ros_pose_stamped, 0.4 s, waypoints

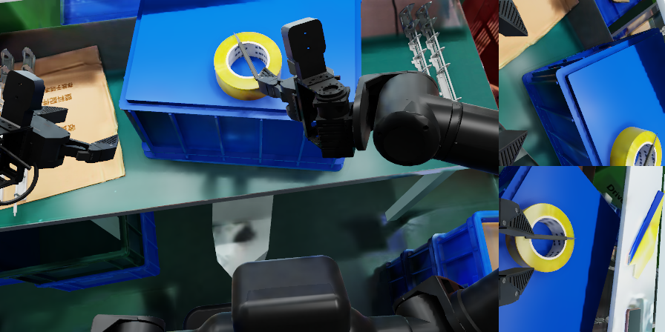R 478 -45 392, 72 22 -66, 29 -96 0, 42. L 428 305 336, 52 -34 -78, -55 -83 -1, 108. Camera 37 37 1091, 35 -2 -94, -9 -100 -2
right_pose: {position: {x: 0.4776, y: -0.0454, z: 0.3917}, orientation: {x: -0.901, y: -0.132, z: -0.409, w: 0.061}}
right_gripper: {position: 0.0416}
left_pose: {position: {x: 0.4280, y: 0.3049, z: 0.3355}, orientation: {x: 0.903, y: -0.275, z: 0.317, w: 0.089}}
left_gripper: {position: 0.1078}

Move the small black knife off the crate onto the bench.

right_pose: {position: {x: 0.4913, y: -0.0070, z: 0.3992}, orientation: {x: -0.906, y: -0.133, z: -0.398, w: 0.059}}
right_gripper: {position: 0.0404}
left_pose: {position: {x: 0.4333, y: 0.3021, z: 0.3520}, orientation: {x: 0.910, y: -0.285, z: 0.288, w: 0.089}}
